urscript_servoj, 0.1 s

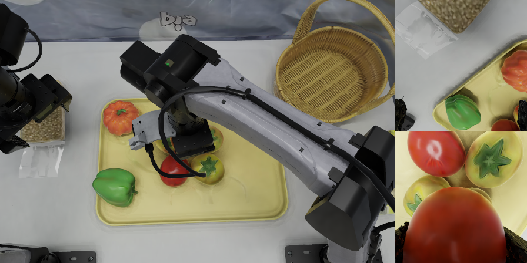R joints 51 118 110 -85 1 -54, 241 -4 138, -3 -5 -100, 97 25 -5, 66. L joints -7 89 82 -83 0 -54, 262 268 172, 0 -1 -100, 72 -69 0, 94. Camera 55 -7 721, 32 -2 -95, -3 -100 1
servoj([0.8818, 2.0580, 1.9224, -1.4875, 0.0098, -0.9465]) # right
rq_move(77) # right
servoj([-0.1273, 1.5447, 1.4256, -1.4454, 0.0069, -0.9422]) # left
rq_move(1) # left

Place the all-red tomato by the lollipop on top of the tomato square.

servoj([0.8953, 2.0149, 1.8992, -1.4681, 0.0027, -0.9502]) # right
rq_move(91) # right
